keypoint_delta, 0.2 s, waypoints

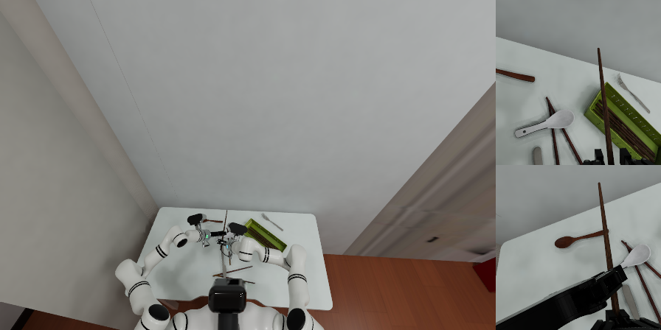R -148 1097 468, -43 79 43, 86 50 -6, 7. L -148 1090 515, 48 78 41, 86 -50 -6, 22. Camera 1306, 0 72 70, 100 0 0

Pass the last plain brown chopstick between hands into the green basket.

R500500500506503500494497500 L495491495495501500503497499
